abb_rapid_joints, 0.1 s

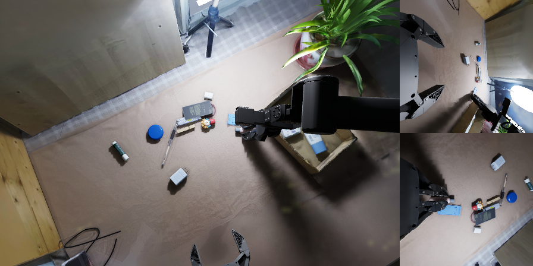R joints -59 -24 76 -83 -50 63 9, 486 -28 22, 17 30 -94, 87 -49 0, 16. L joints 59 15 2 -142 10 25 3, 260 223 91, 80 -11 -59, -13 -99 1, 108. Camera 365 207 994, 18 -10 -98, -46 -89 0
T_ROB_R: MoveAbsJ [-58.8,-24.5,76.1,-82.7,-50.4,62.7,9.2], vmax, fine, tool0;
T_ROB_R: g_MoveTo 15.9;
T_ROB_L: MoveAbsJ [59.3,15.1,2.2,-142.2,10.0,24.5,2.5], vmax, fine, tool0;
T_ROB_L: g_MoveTo 108.0;

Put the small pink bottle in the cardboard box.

T_ROB_R: MoveAbsJ [-60.0,-24.9,74.3,-85.8,-53.0,66.8,7.6], vmax, fine, tool0;
T_ROB_R: g_MoveTo 13.1;
